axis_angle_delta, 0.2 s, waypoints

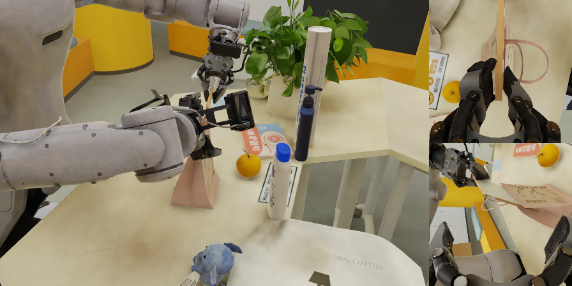R 494 -51 295, 0 94 -34, 34 -32 -89, 121. L 449 124 273, 2 -70 -72, -96 -22 19, 8. Camera 719 -693 656, -26 82 -51, 95 30 0

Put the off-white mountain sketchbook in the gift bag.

right position: 0.0 0.0 0.0; rotation: -0.87 0.13 0.48 0.1
left position: -0.2 0.0 -0.7; rotation: -0.26 0.42 -0.87 0.2; gripper: 0.0
